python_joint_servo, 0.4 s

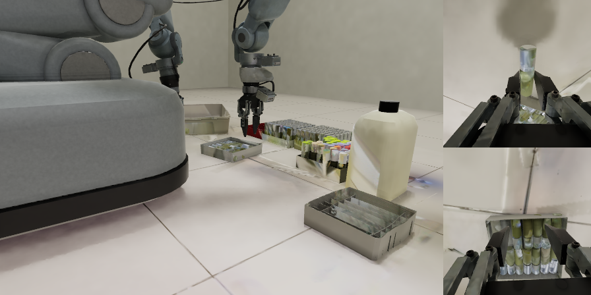R joints 16 77 -110 90 -123 38 9, 328 -65 90, -1 0 -100, -98 -22 1, 49. L joints -2 -47 112 -111 94 -16 38, 185 164 77, 9 -13 -99, 78 63 -1, 19. Camera -275 -802 310, 53 80 -28, 83 -55 0
right.servo_j([0.277, 1.348, -1.914, 1.563, -2.151, 0.668, 0.152])
right.gripper.move(0.049)
left.servo_j([-0.039, -0.826, 1.948, -1.942, 1.633, -0.276, 0.661])
left.gripper.move(0.019)

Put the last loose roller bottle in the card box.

right.servo_j([0.326, 1.316, -1.980, 1.618, -2.135, 0.620, 0.120])
right.gripper.move(0.050)
left.servo_j([-0.077, -0.939, 1.871, -1.868, 1.613, -0.392, 0.590])
left.gripper.move(0.007)
